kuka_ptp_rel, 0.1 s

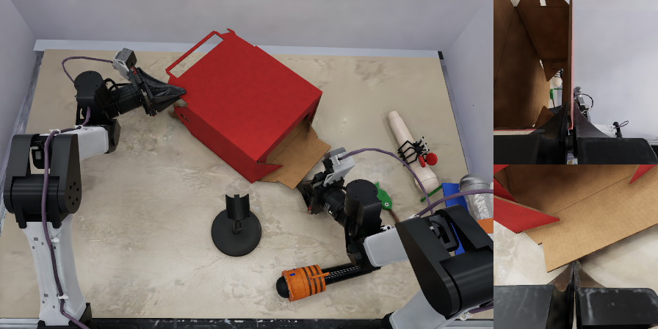R joints 16 102 20 61 -17 10, 344 -144 19, 77 53 -35, 47 -84 -26, 0. L joints 0 137 82 54 61 -90, 530 146 126, 49 -87 -1, 2 0 100, 2. Camera 13 10 862, 41 -3 -91, 0 -100 3

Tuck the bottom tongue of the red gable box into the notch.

R: PTP_REL {A1 0.38, A2 -2.03, A3 0.92, A4 -3.12, A5 0.46, A6 0.04}
L: PTP_REL {A1 -0.11, A2 -0.21, A3 -0.01, A4 0.14, A5 -0.29, A6 -0.25}
L: GRIP(0.0)
